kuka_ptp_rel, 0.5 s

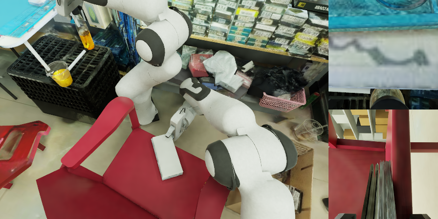R joints -22 37 -7 -100 56 58 -13, -6 97 255, -91 -42 0, 0 0 -100, 49. L joints -143 -42 -5 -132 4 106 20, -135 753 540, -22 21 -95, 71 71 -1, 78. Camera -191 -177 997, 28 47 -84, 87 -50 1

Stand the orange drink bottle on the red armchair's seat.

R: PTP_REL {A1 0.10, A2 0.00, A3 -0.12, A4 0.02, A5 -0.15, A6 -0.04, A7 -0.35}
R: GRIP(0.0)
L: PTP_REL {A1 0.46, A2 -0.14, A3 -0.33, A4 -0.23, A5 -0.42, A6 0.44, A7 0.20}
L: GRIP(21.7)
